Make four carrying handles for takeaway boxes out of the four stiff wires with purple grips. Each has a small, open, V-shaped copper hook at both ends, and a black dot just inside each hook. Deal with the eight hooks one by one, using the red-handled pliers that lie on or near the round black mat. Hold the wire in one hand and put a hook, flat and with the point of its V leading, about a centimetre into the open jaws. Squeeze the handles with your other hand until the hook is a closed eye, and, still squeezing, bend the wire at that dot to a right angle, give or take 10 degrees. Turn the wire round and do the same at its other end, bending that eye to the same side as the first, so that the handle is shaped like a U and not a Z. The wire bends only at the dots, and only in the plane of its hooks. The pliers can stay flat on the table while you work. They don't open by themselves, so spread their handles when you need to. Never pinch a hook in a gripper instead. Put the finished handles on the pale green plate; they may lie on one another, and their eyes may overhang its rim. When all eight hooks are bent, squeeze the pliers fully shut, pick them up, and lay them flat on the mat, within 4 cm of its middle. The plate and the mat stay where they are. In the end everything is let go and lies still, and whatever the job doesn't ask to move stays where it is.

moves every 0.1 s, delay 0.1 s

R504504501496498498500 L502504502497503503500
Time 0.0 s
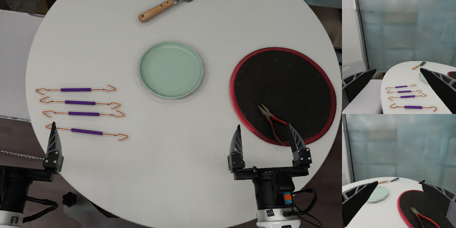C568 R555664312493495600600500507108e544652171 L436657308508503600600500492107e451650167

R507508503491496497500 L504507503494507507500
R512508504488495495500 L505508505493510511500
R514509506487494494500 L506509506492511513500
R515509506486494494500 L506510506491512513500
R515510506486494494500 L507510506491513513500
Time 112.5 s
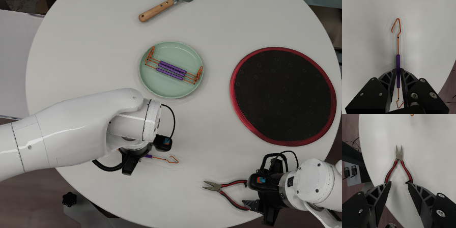C568 R554709282467594508525500597044e617623213 L488708305500600500480500402007e420622273

L520500479500504499494
L515500485
L512504490
L511506493
L509506495
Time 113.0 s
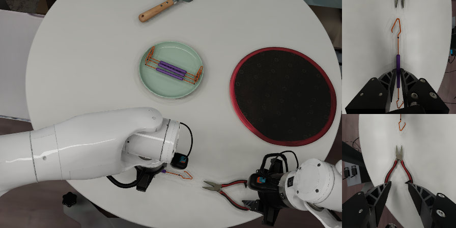C568 R554709282467594508525500597044e617623213 L496709297500600500476500403007e424624274

L507505497500501500494
L504503498
L504503499
L504505499
L505506499
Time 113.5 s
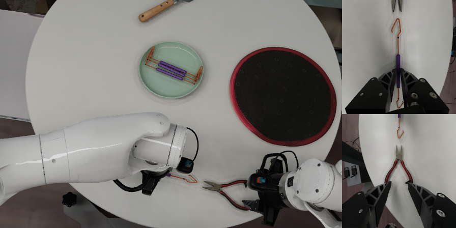C568 R554709282467594508525500597044e617623213 L499711296500600500475500403007e427626274

L505506499
L503503499
Le501506497
Le500505497
hold
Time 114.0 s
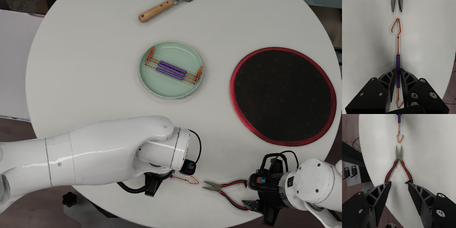C568 R554709282467594508525500597044e617623213 L500713296500600500475500403007e428628273

hold
hold
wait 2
R500501500500500500540 L504499500
R500501500500500500540 L508499499
R500502500500500500531 L511500498
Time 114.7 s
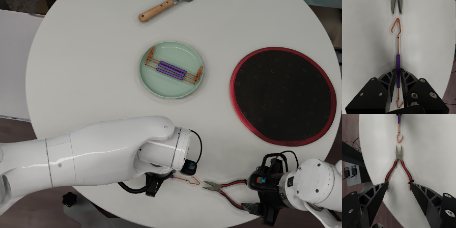C568 R554709282467594508525500597067e617623213 L501713296500600500475500403007e429629273

R500503500500501500512 L511501497
R500502500 L509501497e507515492
R501504500 L505500497
R501507500 L502500499
R500506500
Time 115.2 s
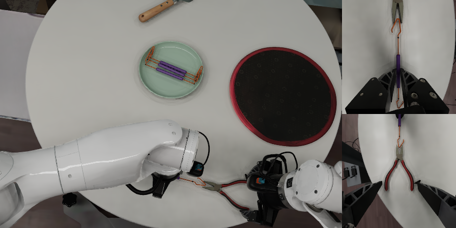C568 R554710282467594508525500597088e616624213 L505713295500600500475500403007e431635270

R500506501
R501507502
R501506501
R500503501
hold
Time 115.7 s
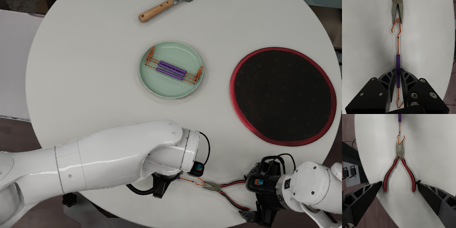C568 R554713282467594508525500597088e616625213 L505713295500600500475500403007e432635270

hold
hold
hold
R501500501500500500460
R501500500500500500460
R500500500500500500460
